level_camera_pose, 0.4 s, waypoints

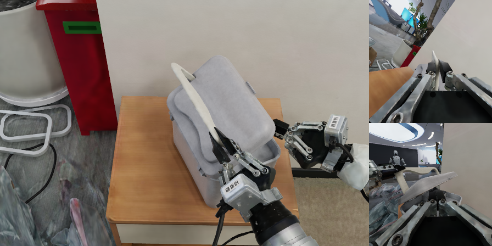R 149 612 467, -87 -3 49, 49 -7 87, 0. L 62 571 407, -47 -11 87, 71 -63 31, 10. Camera 1263, 2 80 60, 100 -2 0
R537653367413497549549493587000 L516643352453489587571437531010

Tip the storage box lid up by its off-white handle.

R537652367413497549549493587000 L516643352453489587571437531048
